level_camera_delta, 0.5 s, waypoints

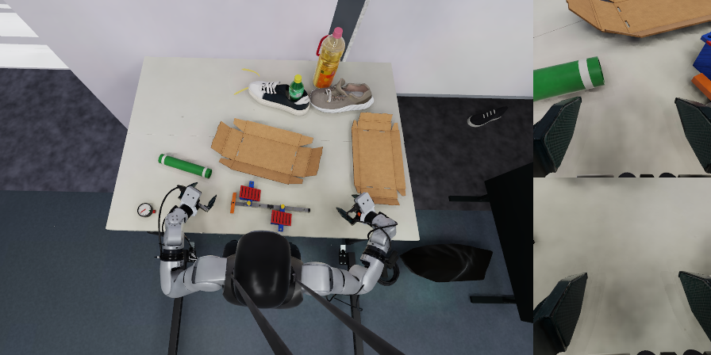R 314 967 234, -51 58 63, 79 5 60, 77. L -210 946 272, 44 46 77, 85 8 -53, 82. Camera 1000, 2 95 33, 100 -2 0

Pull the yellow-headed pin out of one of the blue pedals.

R439482499503482503492 L518498501496520505494
